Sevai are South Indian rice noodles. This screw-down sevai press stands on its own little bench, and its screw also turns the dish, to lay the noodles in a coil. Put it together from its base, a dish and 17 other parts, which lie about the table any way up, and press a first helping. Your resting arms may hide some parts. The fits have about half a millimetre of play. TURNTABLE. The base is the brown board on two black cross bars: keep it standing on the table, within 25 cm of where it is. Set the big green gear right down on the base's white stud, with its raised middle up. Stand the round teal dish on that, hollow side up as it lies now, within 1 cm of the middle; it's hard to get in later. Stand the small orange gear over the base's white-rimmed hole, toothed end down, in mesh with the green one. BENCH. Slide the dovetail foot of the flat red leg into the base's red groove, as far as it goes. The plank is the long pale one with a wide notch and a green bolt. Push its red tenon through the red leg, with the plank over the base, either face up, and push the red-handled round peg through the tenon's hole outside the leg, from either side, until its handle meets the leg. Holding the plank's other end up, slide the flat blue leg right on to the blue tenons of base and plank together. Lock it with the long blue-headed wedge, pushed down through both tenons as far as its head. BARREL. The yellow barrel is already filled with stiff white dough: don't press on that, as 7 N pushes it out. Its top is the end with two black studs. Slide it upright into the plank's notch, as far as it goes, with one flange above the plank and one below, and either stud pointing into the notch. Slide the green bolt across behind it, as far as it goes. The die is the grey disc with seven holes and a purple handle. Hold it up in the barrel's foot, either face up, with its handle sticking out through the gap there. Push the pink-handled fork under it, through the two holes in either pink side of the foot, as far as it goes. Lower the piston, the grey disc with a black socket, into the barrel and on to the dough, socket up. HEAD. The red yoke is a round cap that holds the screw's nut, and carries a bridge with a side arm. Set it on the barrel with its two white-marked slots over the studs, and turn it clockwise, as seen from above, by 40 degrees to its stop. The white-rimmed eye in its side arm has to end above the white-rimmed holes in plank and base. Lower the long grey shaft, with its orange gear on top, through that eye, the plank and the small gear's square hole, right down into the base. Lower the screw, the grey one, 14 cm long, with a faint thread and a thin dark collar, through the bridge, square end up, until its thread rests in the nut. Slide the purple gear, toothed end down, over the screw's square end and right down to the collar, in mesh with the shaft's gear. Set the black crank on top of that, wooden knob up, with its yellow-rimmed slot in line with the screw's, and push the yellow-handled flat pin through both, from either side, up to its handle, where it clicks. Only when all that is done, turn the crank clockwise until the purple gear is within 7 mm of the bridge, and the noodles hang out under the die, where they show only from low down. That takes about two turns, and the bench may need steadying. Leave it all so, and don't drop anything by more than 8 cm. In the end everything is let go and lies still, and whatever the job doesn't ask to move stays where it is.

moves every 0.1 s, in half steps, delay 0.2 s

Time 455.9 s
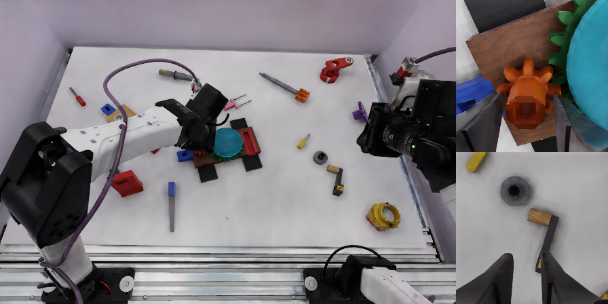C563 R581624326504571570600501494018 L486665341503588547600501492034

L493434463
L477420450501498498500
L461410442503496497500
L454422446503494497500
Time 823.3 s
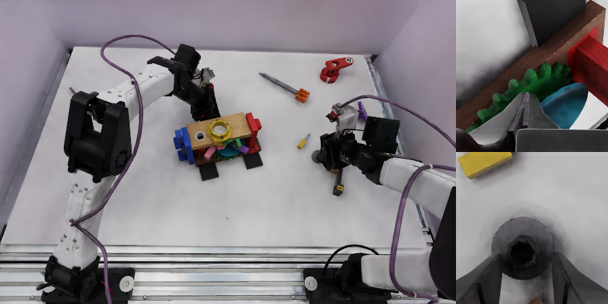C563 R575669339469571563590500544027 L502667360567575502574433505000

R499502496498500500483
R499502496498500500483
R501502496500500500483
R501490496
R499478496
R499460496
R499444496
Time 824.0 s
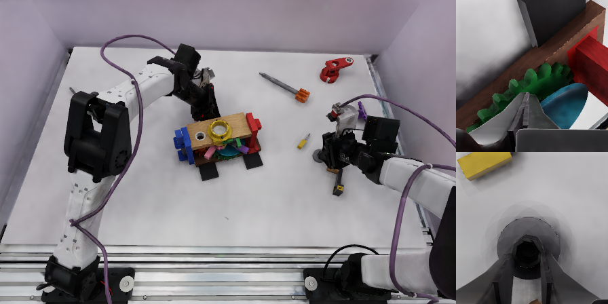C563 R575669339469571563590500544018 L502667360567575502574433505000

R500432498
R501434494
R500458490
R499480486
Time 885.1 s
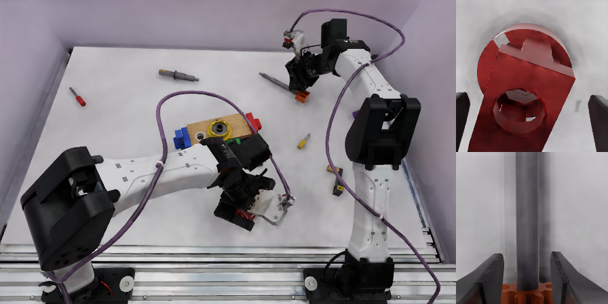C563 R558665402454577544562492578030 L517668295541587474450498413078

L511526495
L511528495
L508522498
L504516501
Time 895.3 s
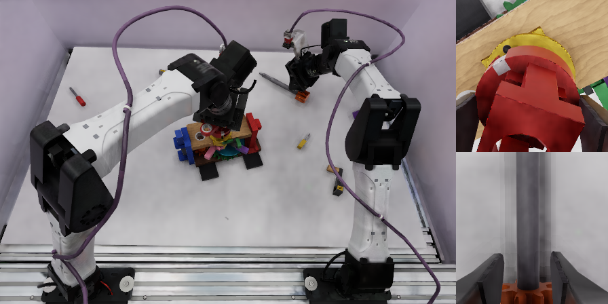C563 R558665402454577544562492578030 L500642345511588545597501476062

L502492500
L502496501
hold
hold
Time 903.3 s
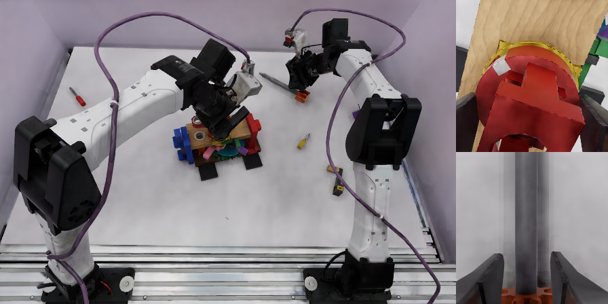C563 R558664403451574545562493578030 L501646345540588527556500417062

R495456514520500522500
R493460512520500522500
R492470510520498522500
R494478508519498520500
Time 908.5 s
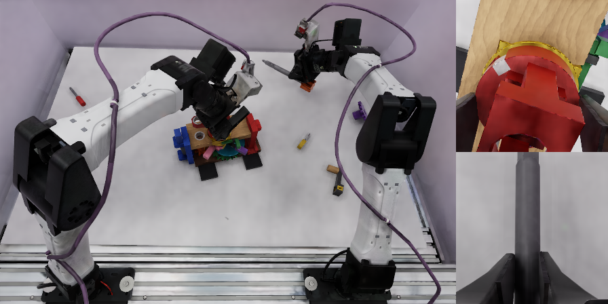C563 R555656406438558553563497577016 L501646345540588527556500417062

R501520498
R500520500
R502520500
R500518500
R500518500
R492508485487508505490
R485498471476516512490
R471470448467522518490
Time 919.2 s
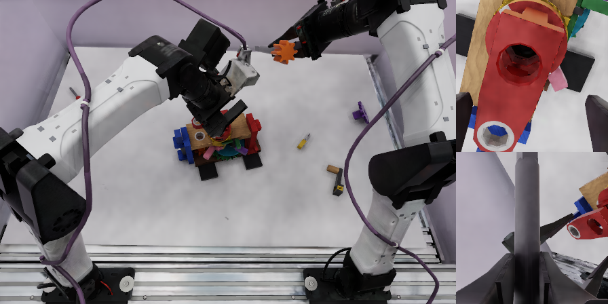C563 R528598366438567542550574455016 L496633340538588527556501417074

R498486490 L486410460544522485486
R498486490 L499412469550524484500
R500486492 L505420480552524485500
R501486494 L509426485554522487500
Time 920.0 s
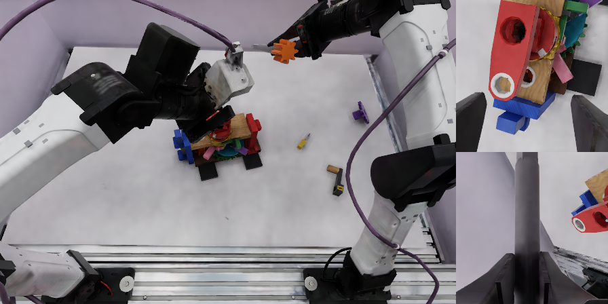C563 R527597365436565542549576457016 L495612330555568548543525413056

L528426512561516481500
L531426515561514481500
L535430518563512480500
L538430521563510478500
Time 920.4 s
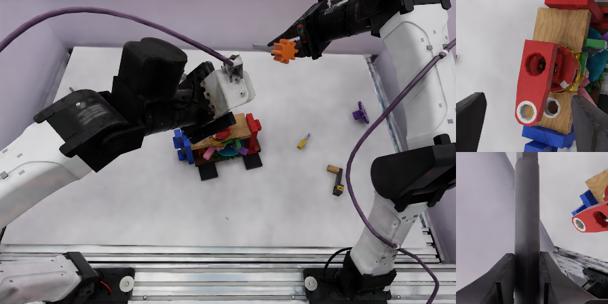C563 R527597365436565542549576457016 L499605330564551557539542418056

L541428525565508478500
L544426528564508476500
L549424531566506474500
L554430534566504474500
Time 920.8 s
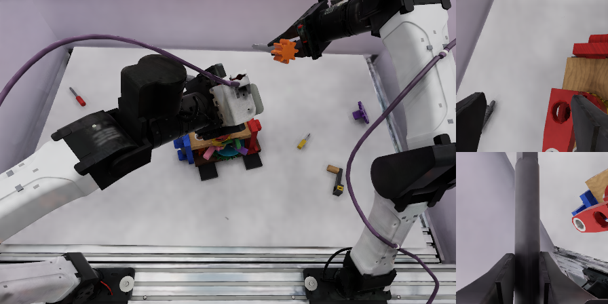C563 R527597365436565542549576457016 L506600333572532562537558427056

L557448538558502475500
L552464537549500480500
L541468531541498482500
L526468520534498486500
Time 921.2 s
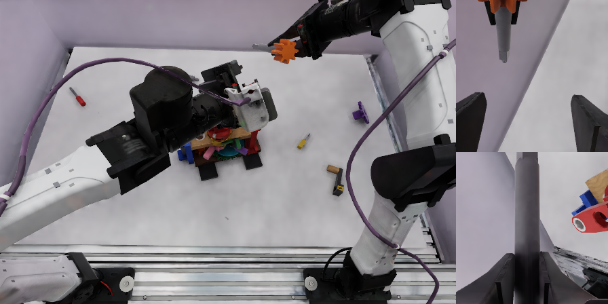C563 R527597365436565542549576457016 L515593338576507564542570442056

L518470514526498489500
L513474511519498493500
L511482512513498495500
L511482512510498498500
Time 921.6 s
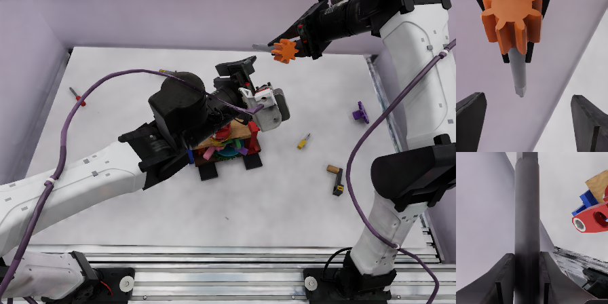C563 R527596365436565542549576457016 L520591342577495564546574451056

L511476512509498496500
L511470512509498496500
L511474512507498496500
L506478509508498498500
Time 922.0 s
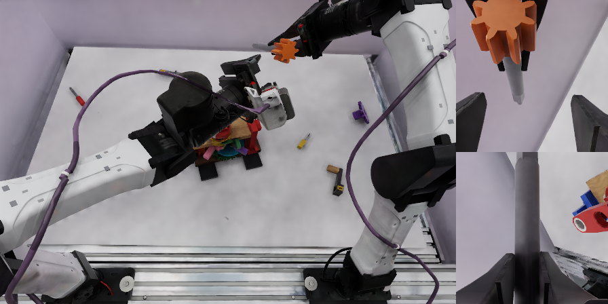C563 R527596365436564542549576457016 L523592344576494564546575452056

L501482504506498499500
L498484500506498499500
L498484499506498499500
L498484499506498499500
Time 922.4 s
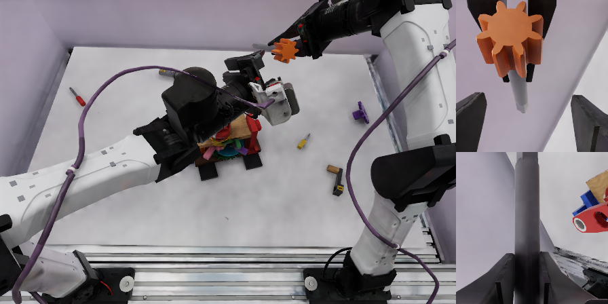C563 R527596365436564542549576457016 L524591345576493564547575453056

L496484499506498499500
L496484501506498499500
L496486501
L498488500
L498490499
L498494499
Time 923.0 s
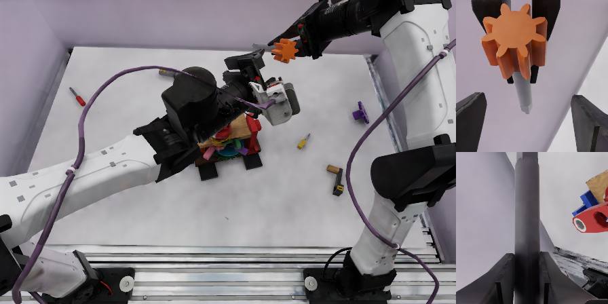C563 R527596365436564542549576457016 L524590345576492564547576454056

hold
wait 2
L510492508
L518488516500504502500
L523486519
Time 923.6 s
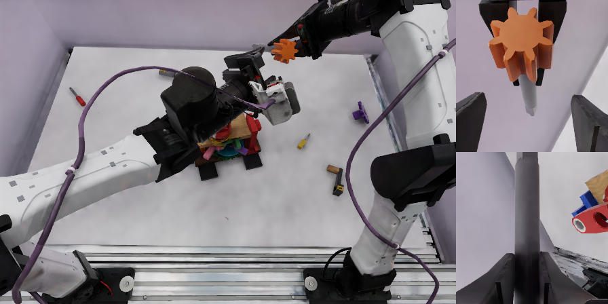C563 R527597365436565542549576457016 L524589346576491565547576455056

L526508522498504507500
L524534523494502510500
L524542523493502512500
L524538521492502510500
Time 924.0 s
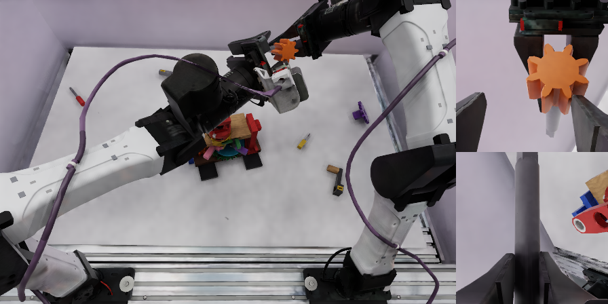C563 R527597365436565542549576457016 L526582347575485564550576458056

L521530519494502510500
R495498497 L521528518494502508500
R490498494 L518528516494502508500
R487498491 L515526513495502505500
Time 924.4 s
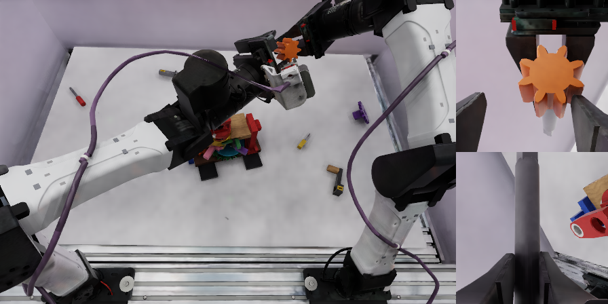C563 R529597366438565544548576456016 L529583350575487564549576458056

R485500487497496503490 L513526511495502505500
R485500487497496503490 L511526510495502505500
R485500487497496503490 L511526510495502505500
R485500487497496503490 L511526510495502505500
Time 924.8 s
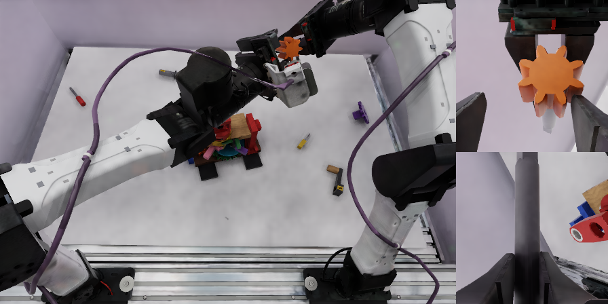C563 R530597367439565545549576457016 L529583350575488565548577458056

R486500487497496503490 L511526510495502505500
R487502489495496503490 L510528508495504505500
R491502488495498503490 L508528506495502505500
R496498491 L505524503495502505500
R501500494 L504516499
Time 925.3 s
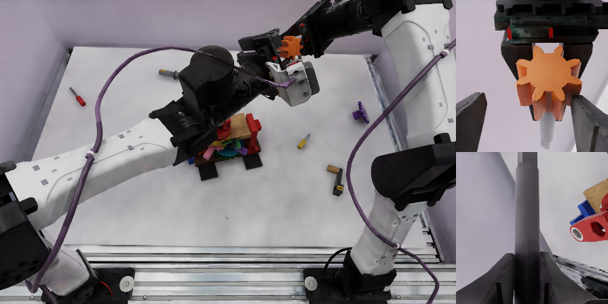C563 R528597366438565544549576458016 L530584351576488564548577457056

R518494506 L498502499
R531496517505510497490 L493488496
R529496516505508497490 L493486496
R524496515505508497490 L493486496
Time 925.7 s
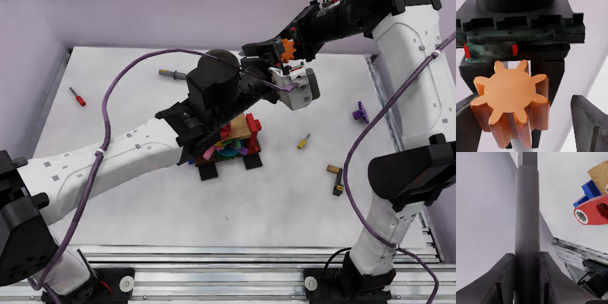C563 R524597363434565538549576457016 L532588352577492564545577455056

R515492511505504497490 L493486496
R505492505505502497490 L493486496
R501492504505502497490 L493486496
R501492504506502499490 L493486498
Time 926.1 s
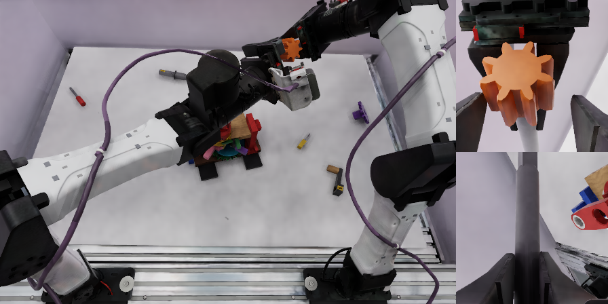C563 R527598364435565540548575455016 L532588352577493564545577455056

R501492504 L493488498
R500492502 L495492497
R499492502
R498494500
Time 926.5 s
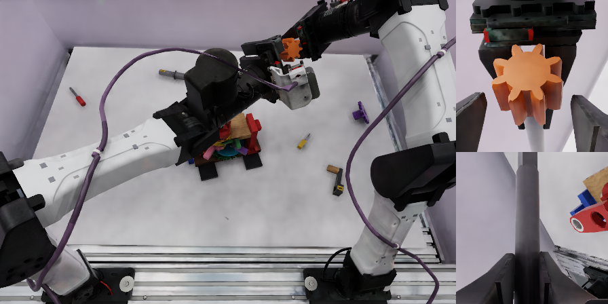C563 R527598365436565541548575455016 L532587351577492564546577455056

L500506502
L500506502
R500508502 L500506502
R500508500 L500506502
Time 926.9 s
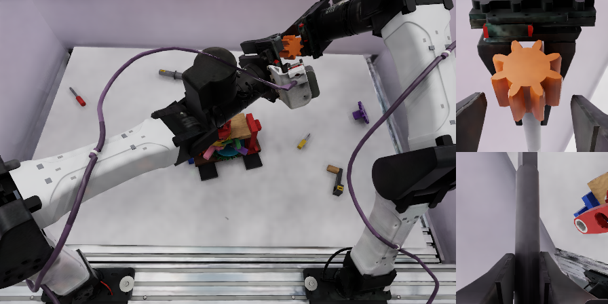C563 R527596365436564543548577457016 L531586351577491564546577456056

R500506500 L500506502
R500506500 L500506502
R500504500 L500506502
L500506502
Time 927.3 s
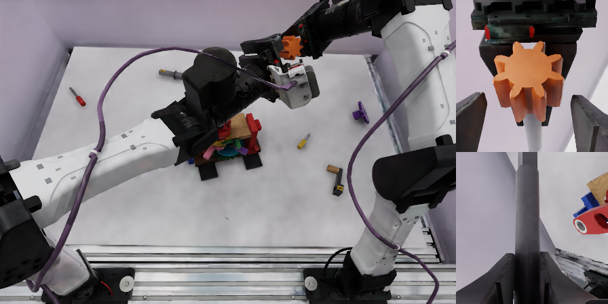C563 R527596365436564543548576457016 L531586351577491564546577456056

L502506501
L502506500
L502508501
L503510503
L503510503
L502508501
L502508501
L502508501
L502508501
L502506501
L502504501
L503502503
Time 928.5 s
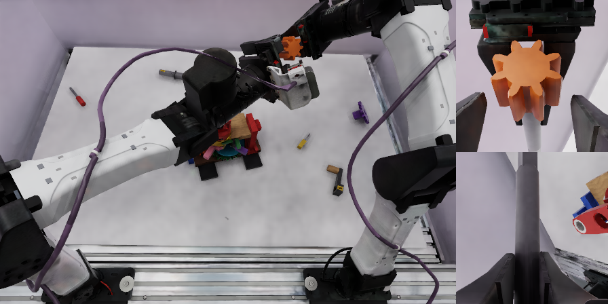C563 R527597365436564543548576457016 L531586351577492564546577455056

hold
hold
L502502501
L502504501
L502504501
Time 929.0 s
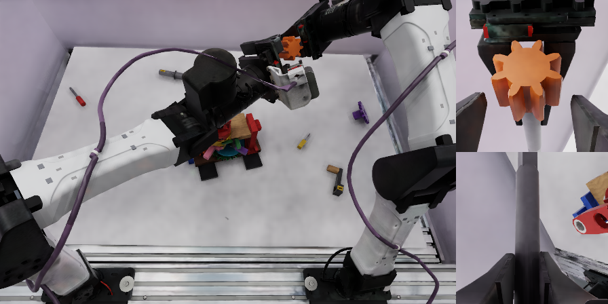C563 R527597365436564543548576457016 L531586351577491564546577455056

L502504501
hold
hold
hold
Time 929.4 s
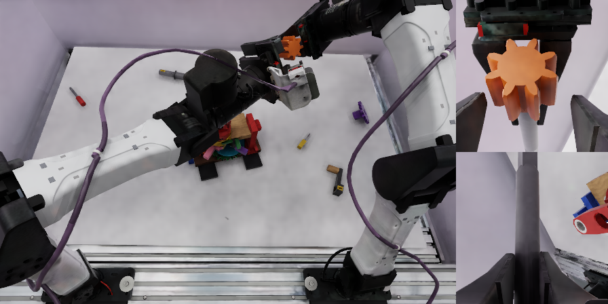C563 R527596365436564543548577457016 L532587351577491564546577455056

hold
L500496500502502500460
L498496500502502500460
L500496500502500500460
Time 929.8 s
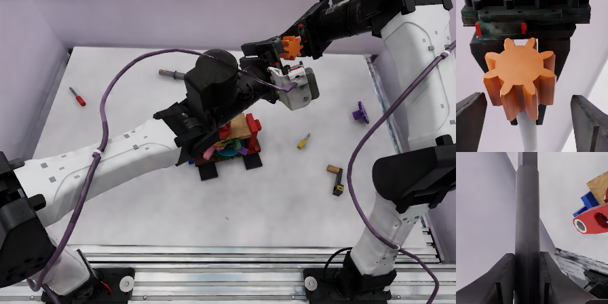C563 R528596365436564543548576457016 L532587351577492564546577455051

L503500497500502500461
L503500497500502500461
L500500498500502500461
hold
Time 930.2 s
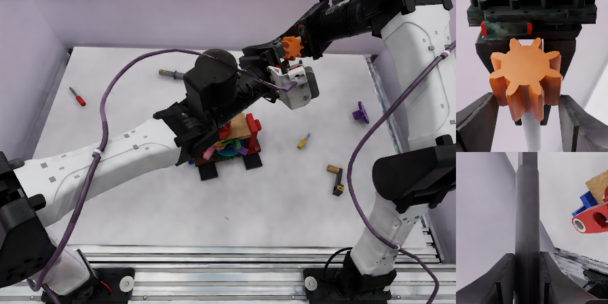C563 R528596365436564542548576457016 L531587352576491564546577456040

hold
L503500497
L503500497
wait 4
R500500500500500500515
R500500500500500500515
R500500500500500500514
L497500503
L495500503
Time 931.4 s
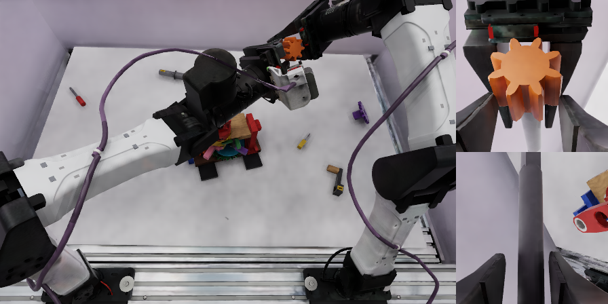C563 R527596365436564542548576456029 L532587351578491562545577455040

L493500504
L495500503
R507496496 L495500505
R513490493 L495500503
R523478484 L497500503
R533470475 L497500503
R539470468
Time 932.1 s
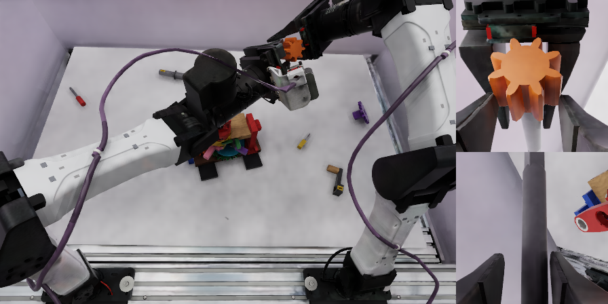C563 R528595365436564543547577457030 L532587351578491562545577455040

R537472466
R525484469495496497500
R512496474495494497500 L500504498
R503506479493494498500 L500506500
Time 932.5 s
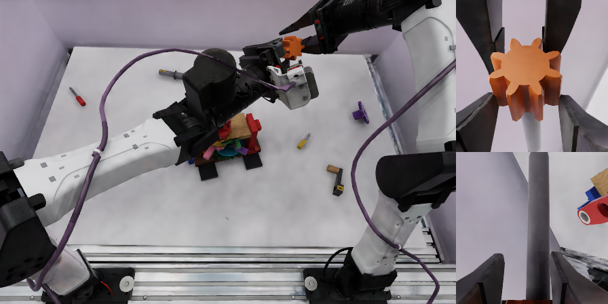C563 R533590363437563545546578457030 L532586351577490563546577455040

R500512482493494498500 L500504500
R500510482494496499500
R500506484496496499500
R500506484494496499500
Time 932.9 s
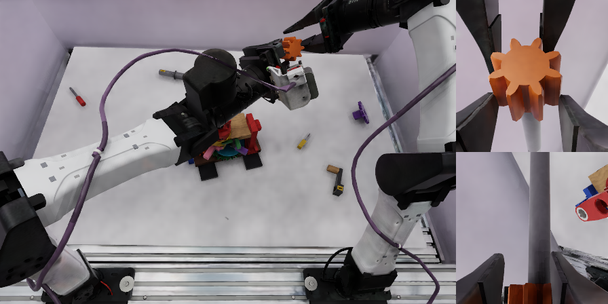C563 R534589362437563545547577458030 L532587351577491563546577455040

R500500484
R501500485
R500498490 L500496500
R500494500 L500496500
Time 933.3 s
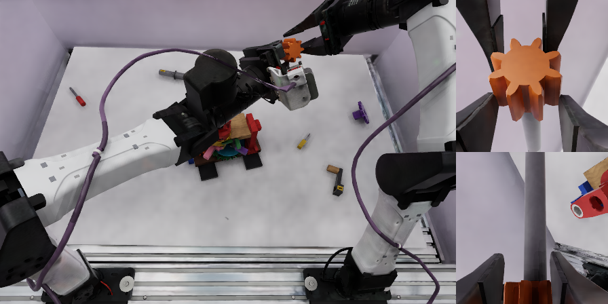C563 R534590361436565542548576456030 L532587351577492563545577454040

R501492504 L500496500
R501492506506502499500 L500496500
R501492506506502499500 L500496500
R501494506506502499500 L500496500
R501494506506502499500 L500496500
R503494505 L500496500
R503494505 L500496500
R503494503 L500496500
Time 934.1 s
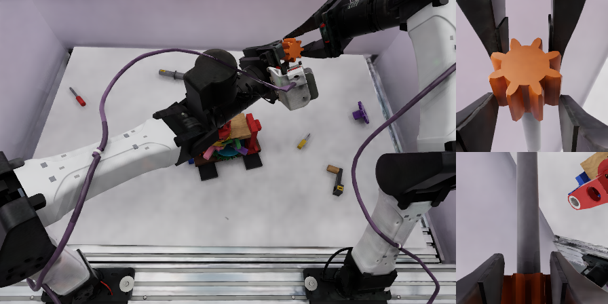C563 R534591360436565541548575455030 L532587351577492563545577454040

R502496501 L500496500
hold
hold
hold
